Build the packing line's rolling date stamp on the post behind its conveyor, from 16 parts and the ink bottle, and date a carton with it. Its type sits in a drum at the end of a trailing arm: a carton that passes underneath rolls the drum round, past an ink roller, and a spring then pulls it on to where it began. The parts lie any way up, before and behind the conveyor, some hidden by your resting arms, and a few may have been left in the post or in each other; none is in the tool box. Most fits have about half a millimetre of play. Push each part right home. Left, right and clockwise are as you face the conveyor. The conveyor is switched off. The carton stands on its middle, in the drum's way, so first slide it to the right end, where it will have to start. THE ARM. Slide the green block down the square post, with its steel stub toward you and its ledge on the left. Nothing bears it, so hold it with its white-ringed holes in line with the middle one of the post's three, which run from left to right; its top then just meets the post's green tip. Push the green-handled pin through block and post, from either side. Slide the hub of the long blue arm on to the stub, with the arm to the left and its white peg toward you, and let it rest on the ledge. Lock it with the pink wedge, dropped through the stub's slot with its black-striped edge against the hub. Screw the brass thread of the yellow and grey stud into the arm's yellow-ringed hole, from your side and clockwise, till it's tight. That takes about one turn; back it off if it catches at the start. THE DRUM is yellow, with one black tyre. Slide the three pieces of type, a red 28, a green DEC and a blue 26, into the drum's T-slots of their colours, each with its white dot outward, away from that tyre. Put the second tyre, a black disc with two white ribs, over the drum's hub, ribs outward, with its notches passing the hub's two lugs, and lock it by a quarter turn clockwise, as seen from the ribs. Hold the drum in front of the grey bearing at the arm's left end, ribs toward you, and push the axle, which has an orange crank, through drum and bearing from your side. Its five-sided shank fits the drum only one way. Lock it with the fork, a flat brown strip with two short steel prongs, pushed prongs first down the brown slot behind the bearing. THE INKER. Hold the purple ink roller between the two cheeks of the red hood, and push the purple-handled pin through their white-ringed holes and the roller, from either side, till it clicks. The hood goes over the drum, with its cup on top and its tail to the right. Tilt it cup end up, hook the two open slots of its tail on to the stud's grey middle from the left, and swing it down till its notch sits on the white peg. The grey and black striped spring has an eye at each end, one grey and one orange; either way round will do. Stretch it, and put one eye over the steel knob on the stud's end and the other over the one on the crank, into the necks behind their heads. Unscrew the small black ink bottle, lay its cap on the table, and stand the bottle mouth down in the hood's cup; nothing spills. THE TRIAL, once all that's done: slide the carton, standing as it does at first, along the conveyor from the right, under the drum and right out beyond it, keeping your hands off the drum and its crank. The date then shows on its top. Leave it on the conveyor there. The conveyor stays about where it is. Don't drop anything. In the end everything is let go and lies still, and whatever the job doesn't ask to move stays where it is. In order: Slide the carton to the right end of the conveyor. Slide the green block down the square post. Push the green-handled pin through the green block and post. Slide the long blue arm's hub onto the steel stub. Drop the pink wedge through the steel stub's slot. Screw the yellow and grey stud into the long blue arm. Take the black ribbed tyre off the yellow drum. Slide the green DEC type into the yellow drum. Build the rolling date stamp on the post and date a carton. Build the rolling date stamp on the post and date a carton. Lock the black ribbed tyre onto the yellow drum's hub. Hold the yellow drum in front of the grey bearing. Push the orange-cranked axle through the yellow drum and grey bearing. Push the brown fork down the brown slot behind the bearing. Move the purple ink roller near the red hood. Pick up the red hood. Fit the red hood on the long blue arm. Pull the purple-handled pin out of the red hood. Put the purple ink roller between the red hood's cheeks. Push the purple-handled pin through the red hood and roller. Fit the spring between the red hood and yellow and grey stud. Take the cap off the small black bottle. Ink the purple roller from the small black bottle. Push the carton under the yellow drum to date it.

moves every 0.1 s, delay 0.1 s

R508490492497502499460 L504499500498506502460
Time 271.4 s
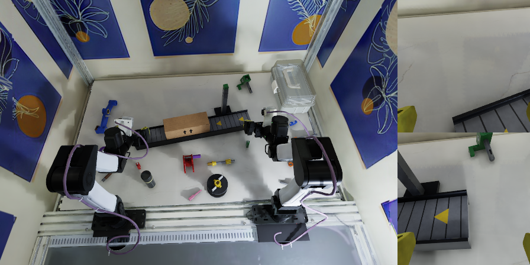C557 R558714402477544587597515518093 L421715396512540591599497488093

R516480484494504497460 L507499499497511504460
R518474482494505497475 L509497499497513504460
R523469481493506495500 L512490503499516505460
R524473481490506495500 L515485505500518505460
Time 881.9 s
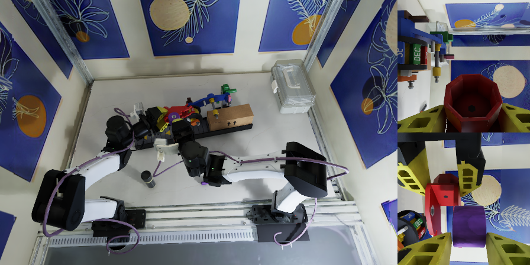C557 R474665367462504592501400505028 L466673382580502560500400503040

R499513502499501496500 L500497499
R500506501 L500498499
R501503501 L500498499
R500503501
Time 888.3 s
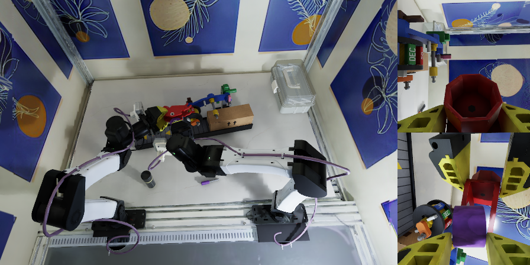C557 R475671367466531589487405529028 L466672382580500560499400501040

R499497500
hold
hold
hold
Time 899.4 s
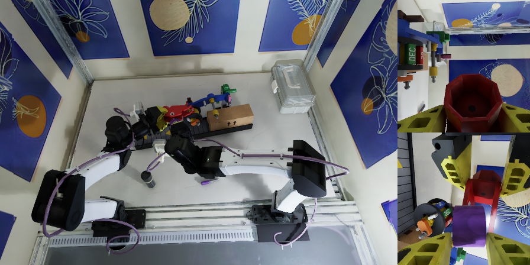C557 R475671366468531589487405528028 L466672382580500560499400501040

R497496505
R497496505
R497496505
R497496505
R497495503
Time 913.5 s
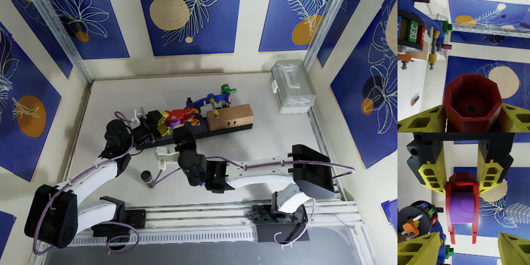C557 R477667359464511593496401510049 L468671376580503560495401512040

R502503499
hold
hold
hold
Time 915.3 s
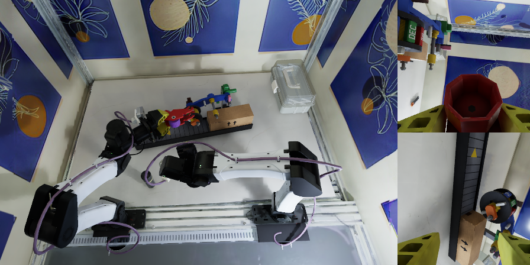C557 R483690349482567572475426563049 L468671377580503560495401511040

R516542485472506484500
R515541483472506484500
R516539483472506485500
R516538482472506485500
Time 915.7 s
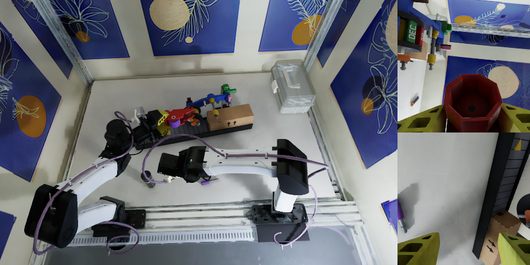C557 R486700345494583555472446579049 L468671377580503560495401512040

R517537481471506485500
R515535481472506485500
R513532482474505486500
R513527483477504487500
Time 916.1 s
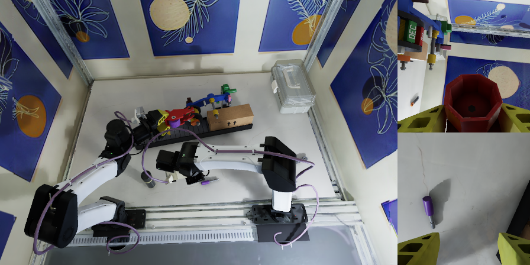C557 R490708341506593535471468590049 L468671377580503560495401512040

R511519487482503490500
R510516489484503491500
R509515490486503491500
R509516491486502491500
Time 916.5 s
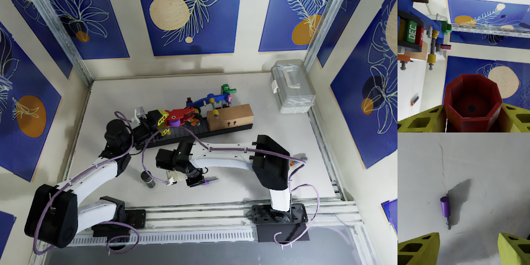C557 R491713339511596524473480594049 L468671377580503560495401512040

R510517491486502490500
R511516492486502491500
R511515492486502491500
R510513492487501491500
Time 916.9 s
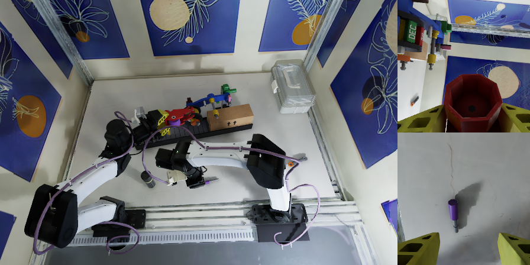C557 R492716337515597517474487596049 L468671377580503560495401512040

R509511493489500492500
R508509494491500492500
R508507495492500493500
R508507496492500493500
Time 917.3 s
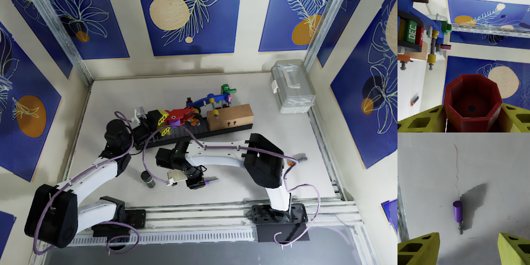C557 R492717336516598513475491596049 L468671377580503560495401512040

R508507496492499493500
R508506496493499494500
R507503496495499495500
R504500497497499497500
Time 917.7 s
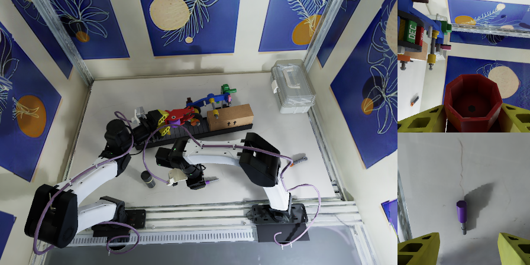C557 R494719336521597508476497597049 L468671377580503560495401512040

R502499499
hold
hold
hold
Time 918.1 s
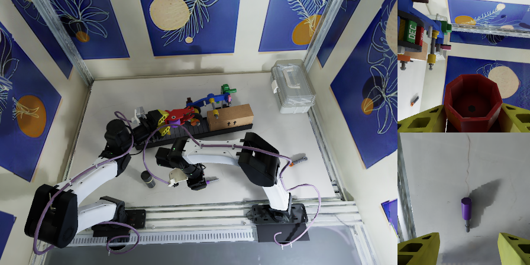C557 R494719335523597506475500597049 L468671377580503560495401512040

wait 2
R502512501501499502500
R505522500501498503500
R505524500501497503500
R502522502502498505500
R495517504503498507500
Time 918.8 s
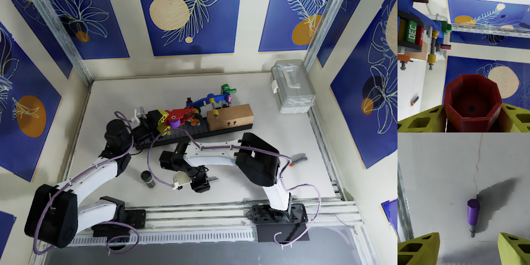C557 R498724334525597505473502596049 L468671377580503560495401512040

R495517504503498507500
R495514504503499507500
R495509504502499506500
R495507504502499506500
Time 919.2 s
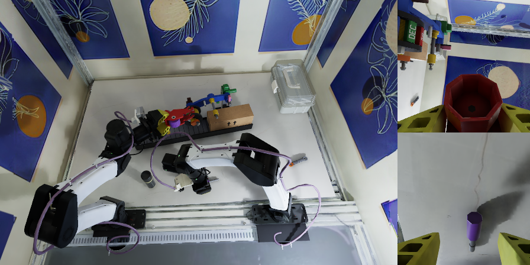C557 R498729335523597505472501596049 L468671377580503560495401512040

R496507504502499505500
R498510502502500504500
R498511502502500504500
R498510502502500503500
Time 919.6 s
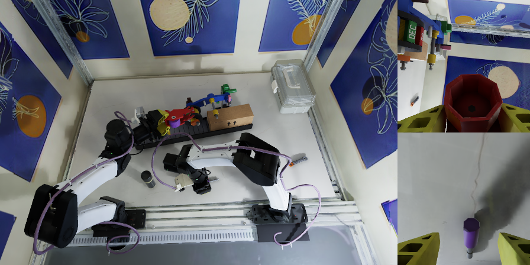C557 R498731335522597506472500596049 L468671377580503560495401512040

R498508502502500503500
R498506502502500503500
R499506502
R499505501
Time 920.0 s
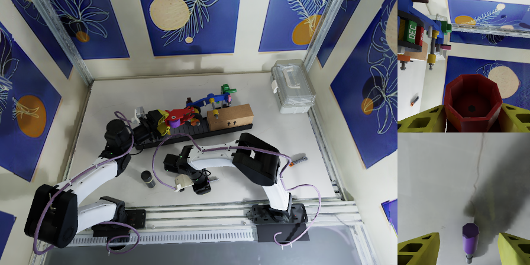C557 R498732335520598506472500596049 L468671377580503560495401512040

R499505502
R499503501
R498501502
R498499502
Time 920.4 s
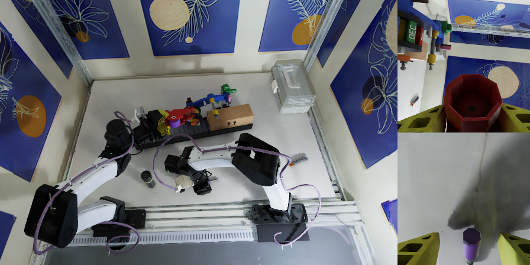C557 R498734335520598507472499596049 L468671377580503560495401512040

R499499501
hold
hold
R500498500
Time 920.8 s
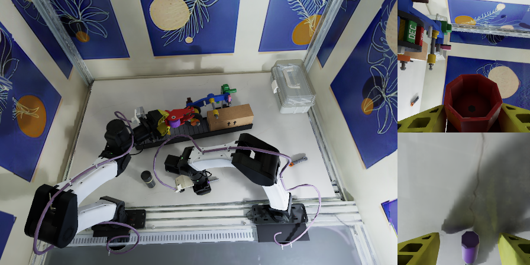C557 R498734335519598507472499596049 L468671377580503560495401512040

R500498500
R500498500
R500498500
R500498500
R500498500
R500498500
R500498500
R500498500
R500498500
R500498500
R500498500
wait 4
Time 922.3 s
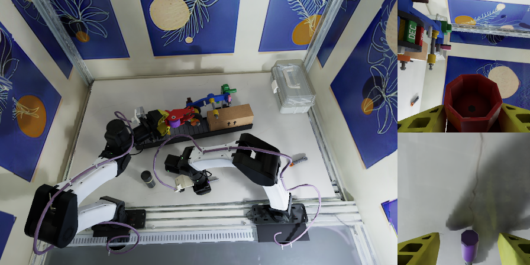C557 R497734336518598507472498596049 L468671377580503560495401512040

hold
R501500500500500499460
R501500500499500499460
R501500500499500500475
R501500500500500500493
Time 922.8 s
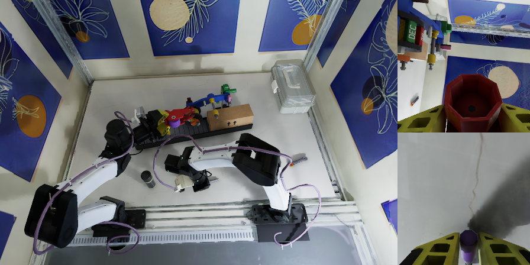C557 R497733336518598507472498596014 L468671377580503560495401512040

R501500500500500500493
R500500500500500500493
hold
hold
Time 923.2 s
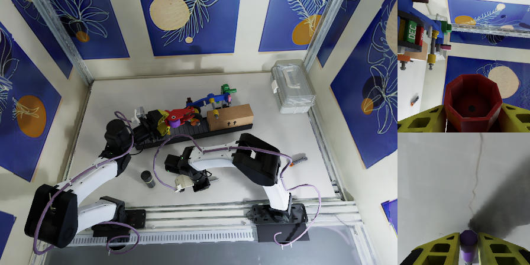C557 R498733336518598507472498596014 L468671377580503560495401512040

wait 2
R501489499
R501478499
R497460504501503504490
R491446510503507510490
R484439517506511515490
R484438519507514518490
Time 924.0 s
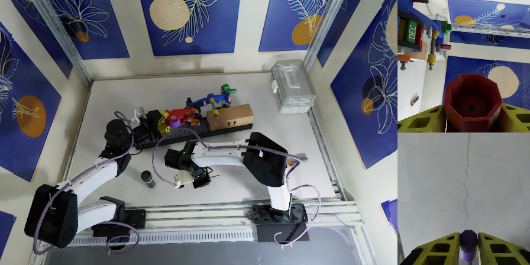C557 R497723337513599509474495596013 L468671377580503560495401512040

R484442519506515519490
R484445519506516519490
R482446520505517520490
R480445520505517522490
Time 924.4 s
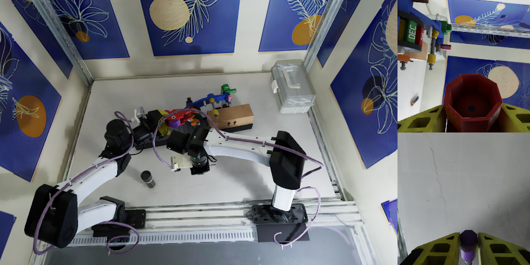C557 R493705344496599515489484598013 L468671377580503560495401512040

R479445520505516524490
R478445519505516525490
R476445520505516526490
R474444521505516527490
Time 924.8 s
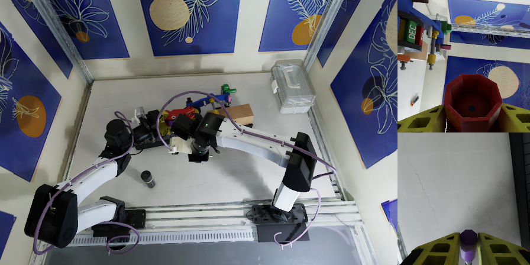C557 R491690349481596523507478597013 L468671377580503560495401512040

R473444523505515528490
R470442525505515530490
R468440526506515532490
R466437527507514533490
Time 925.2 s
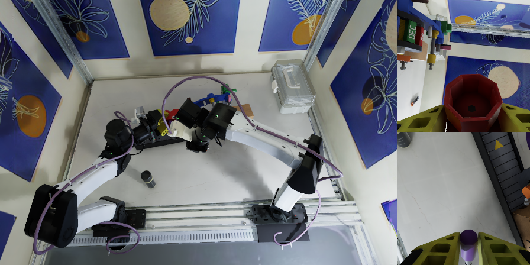C557 R488677355468590529525478594013 L468671377580503560495401512040

R465436527507514534490
R464434529508513536490
R465432529508513537490
R465430529508512537490
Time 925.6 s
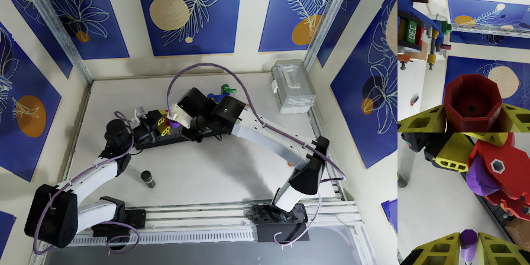C557 R484666361455581538541481589013 L468671377580503560495401512040

R466427529509512538490
R466425529509511539490
R468427529509510540490
R469426530510510541490
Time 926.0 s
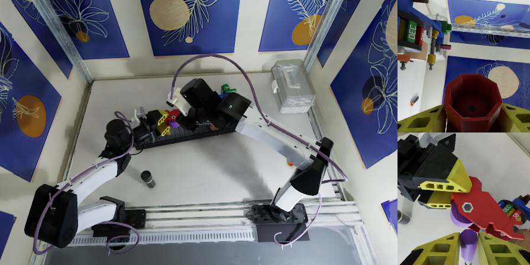C557 R479655367443568547555489583013 L468671377580503560495401512040

R473435522509507534490
R477449517509505530490
R480465514508504527490
R483471512507503523490
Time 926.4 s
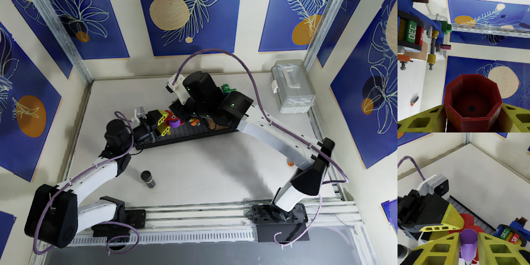C557 R474647372435553554563498578013 L468671377580503560495401512040

R484474510507502520490
R485471508507501518490
R487474505507500516490
R488476504506500514490
